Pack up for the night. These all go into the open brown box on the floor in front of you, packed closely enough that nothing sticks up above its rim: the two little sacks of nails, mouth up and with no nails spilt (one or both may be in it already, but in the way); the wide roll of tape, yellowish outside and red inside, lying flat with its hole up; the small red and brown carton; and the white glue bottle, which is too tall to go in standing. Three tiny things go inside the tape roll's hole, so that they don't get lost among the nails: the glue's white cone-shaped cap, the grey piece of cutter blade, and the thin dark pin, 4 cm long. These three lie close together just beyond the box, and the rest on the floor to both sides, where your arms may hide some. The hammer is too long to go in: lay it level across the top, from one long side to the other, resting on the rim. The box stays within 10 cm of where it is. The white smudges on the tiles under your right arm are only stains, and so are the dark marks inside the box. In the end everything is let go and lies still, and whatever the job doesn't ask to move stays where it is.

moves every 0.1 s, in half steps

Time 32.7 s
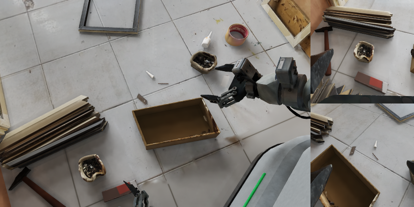C568 R535659332430558541550500586102e663582264 L467654253444555562574501567101e567583143

R502508510497502495484
R506518521495502490484
R505524542492504485488
R509534550489504479500e484536558
R508534558489504479500e481540569
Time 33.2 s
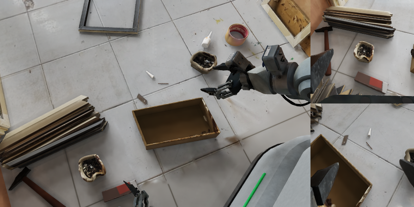C568 R537666339440571537553500585086e660587272 L467654253444555562574501567101e567583143

R509536556487504478500
R511538557487506478500
R509538559487506478500
R511540560487504478500e509464728
R516544560489500474500e491450724
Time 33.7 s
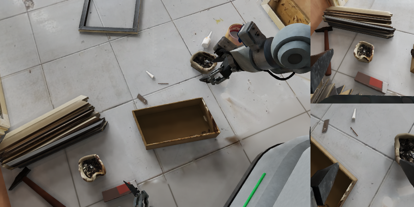C568 R539675350454584529557502582086e658590300 L467654253444555562574501567101e567583143

R516544560489502474500
R513544554487502475500
R513542557489502477500e441456632
R515542561489504477500
R517542563487504475500
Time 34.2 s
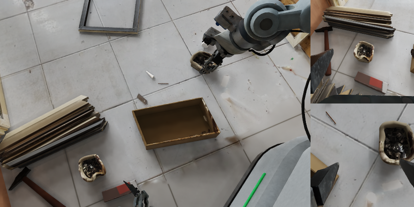C568 R543687363476596516560501580086e644579338 L467654253444555562574501567101e567583143

R515544561486504477500e418448604
R513524549495502485500
R512522543496502486500
R510528531491502486500
R510524543494502486500
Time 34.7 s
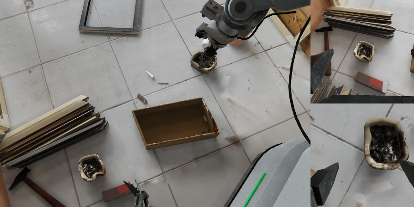C568 R545694371488599508561501579086e630571353 L467654253444555562574501567101e567583143

R509512532497502492500
R507512525498502493500
R507514517494502492500e459476528
R504512520495502493500e456474528
R503508524497500495500
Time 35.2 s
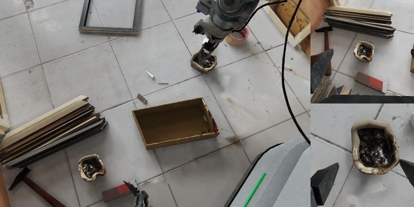C568 R547697377496600503563500578086e620565361 L467654253444555562574501567101e567583143

R504510517497500495500
R502510515497502495500
R502510513497502495500
R502508513
R502504510
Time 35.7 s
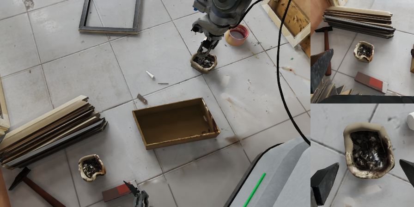C568 R548699380499600501564500577086e613563364 L467654253444555562574501567101e567583143

R502502504e489492506
Re489492506
hold
hold
hold
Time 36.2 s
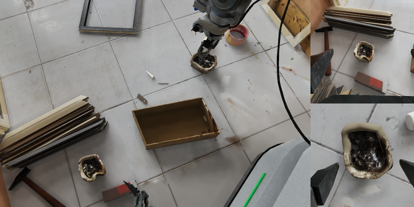C568 R548700380500600501564499577086e612562364 L467654253444555562574501567101e567583143

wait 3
R499516501
R497530503
R501534501500498497500
R506526502e471496506
R506520502e471488509
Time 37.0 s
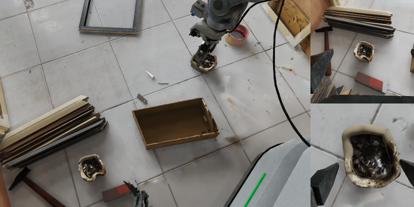C568 R547706380500600500563500577086e607564364 L467654253444555562574501567101e567583143

R505514507
R504514504
R501514501
R504516501e478494504
R506518500e473490506
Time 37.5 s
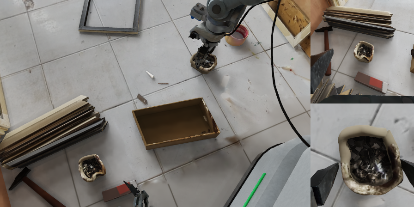C568 R547709380500600500563500577086e603564365 L467654253444555562574501567101e567583143

R504510504
R503502503
hold
hold
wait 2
R501500501500500500460
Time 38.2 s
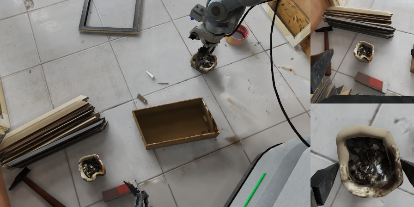C568 R547710380500600501563499578081e601563365 L467654253444555562574501567101e567583143

R501500501500500500460
R501500501500500500460
R501500501500500500460
R501500501500500500460
R501500501500500500460
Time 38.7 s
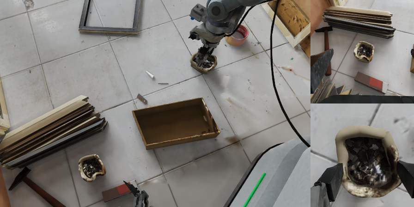C568 R547710380500600500563499578069e601563365 L467654253444555562574501567101e567583143

R500486500500496500490
R500472500500494500490
R497452495500482500490
R495440488500470500490
R488440468499466501490e503440518
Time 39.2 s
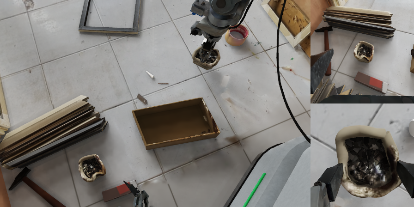C568 R548700380501600501551498586069e605556367 L467654253444555562574501567101e567583143

R485446454499464501490e494442516
R484460440499462501490
R486472434499464501490
R486484426497466500490
R484490424497466500490e461476508
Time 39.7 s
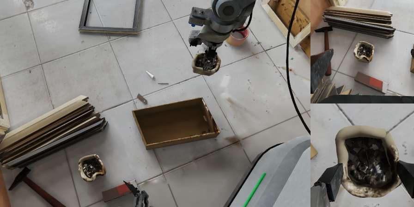C568 R545693366500600501522499598069e603548370 L467654253444555562574501567101e567583143

R481492425499464499490e450474509
R483490429500462500490
R486490429500464500490
R487492427499466499490e448482502
R483492426497464500490e435476501
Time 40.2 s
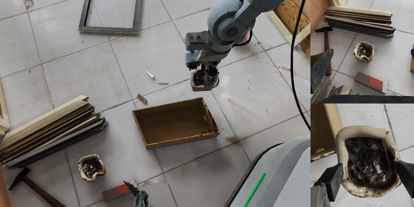C568 R541691349500600501490499600069e592544371 L467654253444555562574501567101e567583143

R483490432500464500490
R489492431500466500490
R486492429500464500490
R486490429499464499490e420478488
R486490429499464499490e408472483
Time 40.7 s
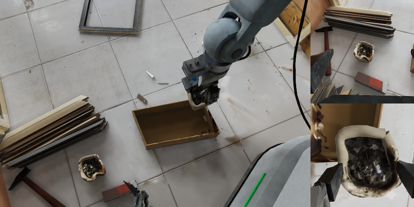C568 R537689332500600500460499592069e577541369 L467654253444555562574501567101e567583143

R492492461500478500490
R496496465500482500490
R492498464501480501490e435482480
R489496455500478500490e422478474
R497496476501486499490
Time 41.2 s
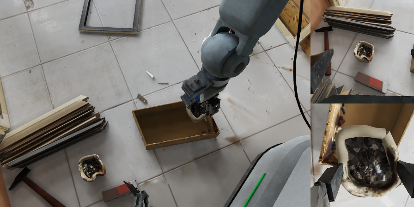C568 R535688323499600500445499584069e561537365 L467654253444555562574501567101e567583143

R497502482500490500490
R496506480500488500490e449488476
R496506478500488500490e439484470
R498504487500488500490
R498504490500490500490
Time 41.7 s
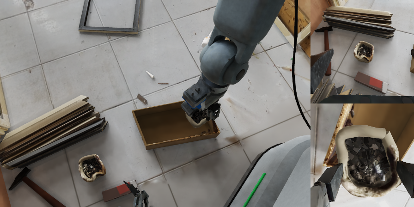C568 R534689319499600500438499578069e552535360 L467654253444555562574501567101e567583143

R496506486500492500490e466496481
R495506485500492500490e463496478
R497504492503494500490
hold
hold
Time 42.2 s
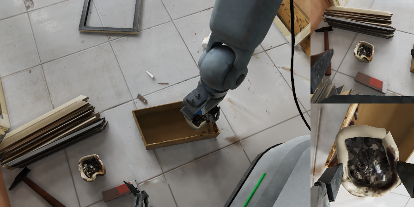C568 R533690317499600501434499575069e547535357 L467654253444555562574501567101e567583143

hold
hold
hold
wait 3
R501516499500490500490
R503532497500480500490
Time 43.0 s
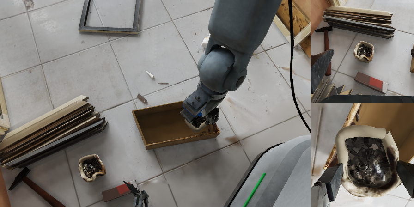C568 R533692316499600501431499572069e546536356 L467654253444555562574501567101e567583143

R506548500499486499490
R504550504
R502544507
R500526503e510528504
R501522501e513526503
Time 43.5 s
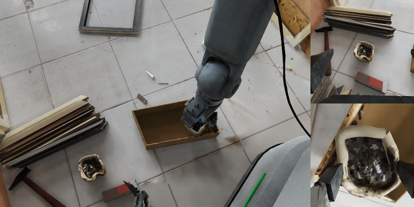C568 R534701316499600500427499569069e545544354 L467654253444555562574501567101e567583143

R501522501
R501522501
R501518501
R501516499
R500516500
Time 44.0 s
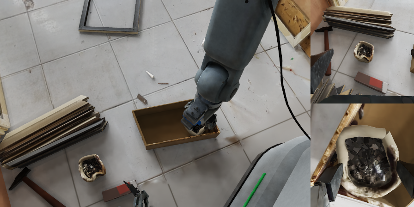C568 R534706316500600500428500569069e546549354 L467654253444555562574501567101e567583143

R500516500
R501514501e511518502
R501508501e512512505
R501504501
hold
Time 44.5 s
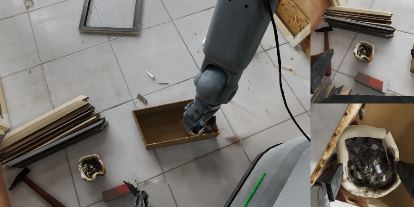C568 R534708315499600500428499569069e547551354 L467654253444555562574501567101e567583143

hold
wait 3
R501500501500500500514
R501500501500500500505
hold
hold
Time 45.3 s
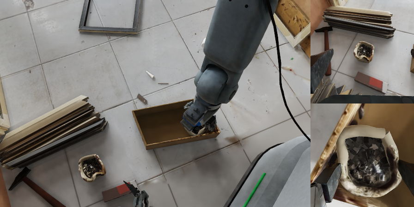C568 R534708316499600500428499569074e547551354 L467654253444555562574501567101e567583143

hold
hold
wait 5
R500484500 L497506503499502499481
R501470501 L495512506497502497481
R505452512500502500500 L489514509496502496486
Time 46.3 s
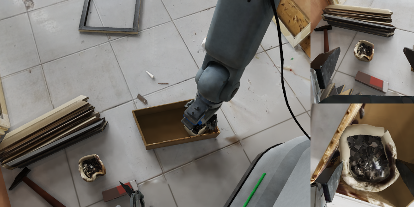C568 R535706316499600500428500569074e547549355 L466655254444556561574501567086e566584143

R510440522500506500500 L491516510496502496500e458514490
R522450538500510500500 L488518513494504495500e450518490
R530464548500510500500 L488526516491506492500
R537484557501510499500 L484524518493506493500
R535494560501512501500 L484526518493506493500
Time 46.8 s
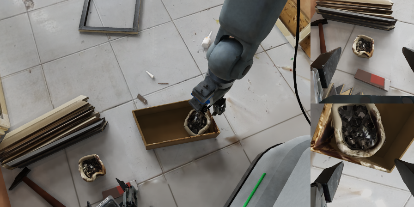C568 R540696325499600500433500574074e555538362 L463660256450563559577501564083e557589144

R536500562500512500500 L485528516493506493500
R536500564501512499500e535484518 L484526518493506493500
R531502568503512500500 L483528517491504492500
R531502568501512501500 L481526518491504492500e444524509
R534502567501512501500 L484526518493506493500e441520506
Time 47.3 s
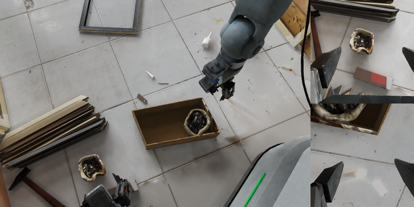C568 R550696340499600500441500581074e565535366 L460668260457571556579500561083e546596147

R534502567503512500500 L483528517491506495500
R534502567501512499500 L485530516490506494500
R532502569500512500500e552494514 L484526518491506495500
R533502572501512501500e555496514 L483526517491506495500e441514512
R532502569501512501500 L485528516491504492500e409500497
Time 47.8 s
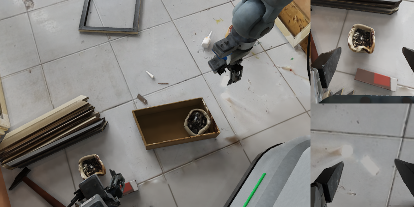C568 R559697356500600499450500587074e577533370 L456675264464578552582500557083e534601151

R532502566503510500500 L481528515490504494500
R534500570503512500500 L482530514488506495500
R532500569501512501500 L484530515488508495500
R533502572503512500500 L482530514488508495500
R534502570503512500500e541504505 L480528514490506496500
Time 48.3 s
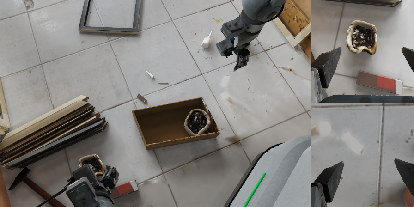C568 R568697371499600500459500591074e584532371 L452682268471584546585500553083e507597151

R534502567501512501500e544506504 L481528512490506496500
R535504566500512500500 L482530514488506495500e414478528
R531502568501512499500 L478528513488506495500e414476533
R531502570503512500500 L478528513490506496500
R535502569501512501500e534514501 L479528511490504496500
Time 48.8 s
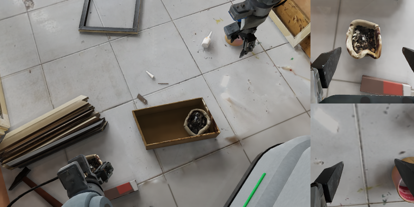C568 R576698386500600500468500595074e592534372 L448688271478589540587500549083e488593158

R537502567501512501500e533516499 L484528512488504495500e433478542
R531502562503512500500 L479524511490504496500e437476541
R517502544503508500500 L479516506493504499500
R513502536501506501500 L486518504493504499500
R513502530500506500500 L491518508494504498500
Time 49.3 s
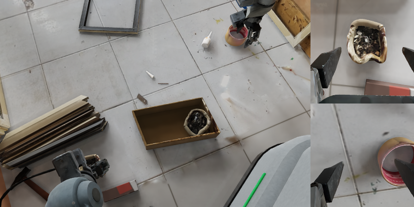C568 R584698399499600500476500597074e597537372 L445695274482593533589500546083e476589167

R516500530 L492514509494502498500
R508500524501504501500 L490510505e469482523
R504500517 L492506503
R505502512 L490508499496502499500
R502500513500502500500 L492512501494502498500e474484523
